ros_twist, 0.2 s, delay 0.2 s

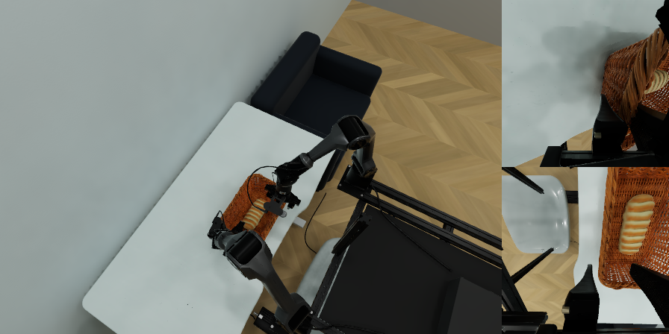R 215 -53 140, -2 -2 -100, 100 1 -2, 64. L 302 136 55, -3 -38 -93, 1 -93 38, 25. Camera 70 439 1280, 25 -43 -86, -86 -50 0

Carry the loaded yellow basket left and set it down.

right_twist: {linear: {x: 0.000, y: 0.000, z: 0.000}, angular: {x: 0.00, y: 0.00, z: 0.00}}
right_gripper: {position: 0.064}
left_twist: {linear: {x: -0.004, y: 0.000, z: 0.017}, angular: {x: -0.01, y: 0.01, z: -0.03}}
left_gripper: {position: 0.000}
